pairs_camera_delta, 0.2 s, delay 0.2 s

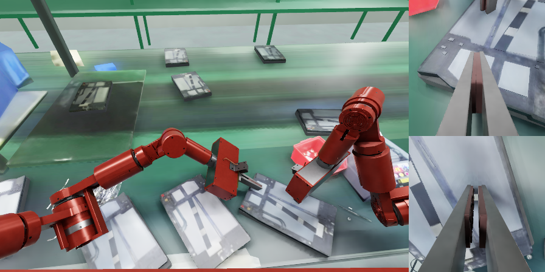R 276 181 568, -1 71 70, 81 -40 42, 4. L 160 154 594, 81 49 31, -16 70 -69, 0. Base. Head 0 45. Camera 569, 0 -71 -71

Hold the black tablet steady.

R: position x=+0 y=+1 z=+1 rotation rx=+0.0 ry=-0.1 rz=+0.1 grip=-4 | L: position x=-1 y=+2 z=+1 rotation rx=+0.0 ry=-0.6 rz=+0.9 | head pan=+0.0 tilt=-0.2
